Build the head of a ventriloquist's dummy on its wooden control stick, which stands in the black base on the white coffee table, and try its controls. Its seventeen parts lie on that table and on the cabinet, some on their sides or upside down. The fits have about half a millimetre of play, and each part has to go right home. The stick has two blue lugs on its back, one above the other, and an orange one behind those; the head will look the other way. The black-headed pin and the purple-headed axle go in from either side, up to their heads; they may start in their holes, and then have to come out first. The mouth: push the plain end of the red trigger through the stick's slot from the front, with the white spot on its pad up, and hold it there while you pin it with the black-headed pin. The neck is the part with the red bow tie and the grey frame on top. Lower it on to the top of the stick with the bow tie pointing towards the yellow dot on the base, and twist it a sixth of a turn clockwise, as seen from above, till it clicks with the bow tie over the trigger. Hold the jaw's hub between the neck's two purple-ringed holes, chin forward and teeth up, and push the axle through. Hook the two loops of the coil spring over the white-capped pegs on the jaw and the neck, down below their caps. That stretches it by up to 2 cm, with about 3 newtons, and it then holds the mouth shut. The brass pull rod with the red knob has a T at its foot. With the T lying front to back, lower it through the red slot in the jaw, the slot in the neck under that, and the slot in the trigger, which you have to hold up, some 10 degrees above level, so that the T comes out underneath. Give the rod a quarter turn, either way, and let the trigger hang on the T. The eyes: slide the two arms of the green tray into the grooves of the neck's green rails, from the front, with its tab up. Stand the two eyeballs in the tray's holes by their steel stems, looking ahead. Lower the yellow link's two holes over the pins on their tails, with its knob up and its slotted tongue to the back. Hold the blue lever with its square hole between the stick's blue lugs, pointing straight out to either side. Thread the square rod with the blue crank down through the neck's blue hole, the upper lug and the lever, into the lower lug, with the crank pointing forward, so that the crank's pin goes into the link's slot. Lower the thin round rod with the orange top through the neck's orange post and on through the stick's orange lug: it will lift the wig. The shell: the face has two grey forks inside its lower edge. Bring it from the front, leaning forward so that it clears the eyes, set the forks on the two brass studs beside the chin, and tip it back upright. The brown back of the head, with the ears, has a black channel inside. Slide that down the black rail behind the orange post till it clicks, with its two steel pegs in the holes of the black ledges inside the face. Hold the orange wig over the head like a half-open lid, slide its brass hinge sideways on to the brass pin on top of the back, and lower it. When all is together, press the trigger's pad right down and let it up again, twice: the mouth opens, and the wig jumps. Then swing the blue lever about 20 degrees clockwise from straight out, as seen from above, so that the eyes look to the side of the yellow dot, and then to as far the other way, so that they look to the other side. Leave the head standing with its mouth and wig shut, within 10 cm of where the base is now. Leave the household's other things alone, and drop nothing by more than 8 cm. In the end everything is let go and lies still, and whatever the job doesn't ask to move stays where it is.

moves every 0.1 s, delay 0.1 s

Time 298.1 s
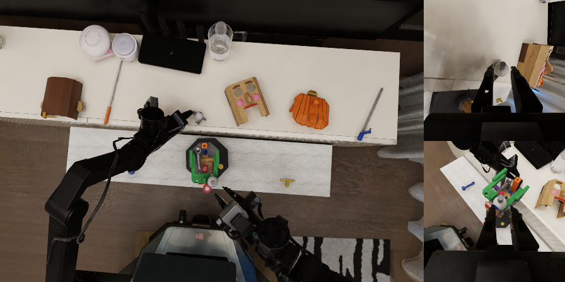C587 R506660229438549562570499571018 L484711286556564552556424533026

L506503502
L507504502
L507505502
L506503501
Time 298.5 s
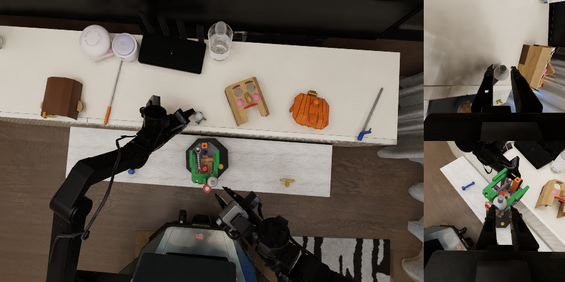C587 R506660229438549562570499571018 L485712287556564552556424533026

L504501500499500500474
L503499499499500500474
L503499498500501500488
L503499498500501500491
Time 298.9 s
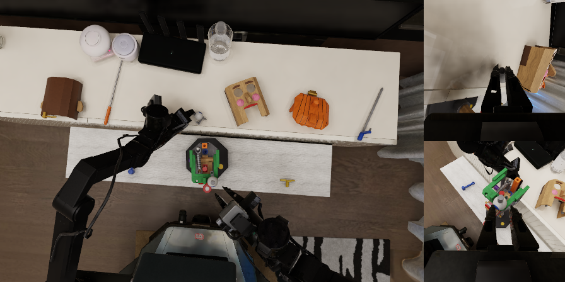C587 R506660229438549562570499571018 L486713287556565552556425534010

L503499498500501500491
L502499499500500500491
hold
hold
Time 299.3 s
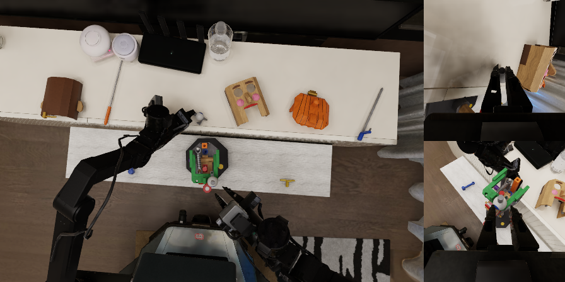C587 R506660229438549562570499571018 L486713287556565552557425533010

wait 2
R500497503501496499500 L500485500
R500495506502492497500 L500470501
R500491511503489496508 L502459501503504500491
R501489513503488496508 L503452503506507500491
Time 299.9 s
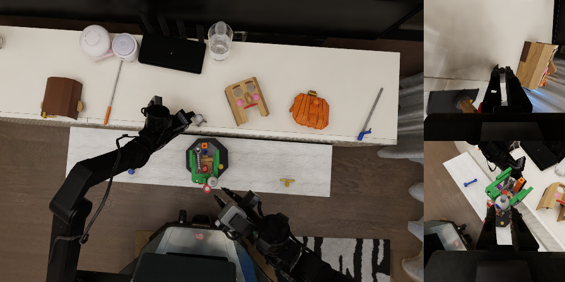C587 R505660229434551556563496577020 L486709285555567550558426534010

R501491511502491497505 L502463502506506501491
R502493511502490497505 L503467497506509502491
R501495509502486496505 L503465494508513504491
R502497509501491497500 L502474495505510503491
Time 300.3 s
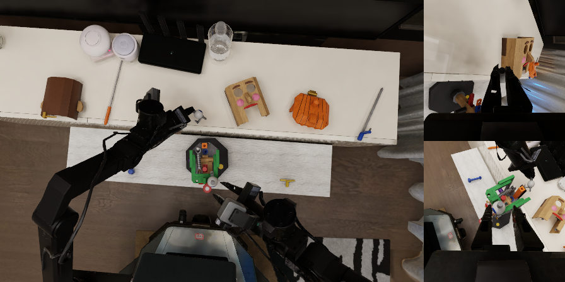C587 R505657232428552545548491587028 L487694286559564549564426520010

R502498509501490497506 L502469496507510502491
R501499506501485497506 L502465494510514503491
R503500508500484498509 L502461490510516503491
R505502509499483498506 L501458491511516502491
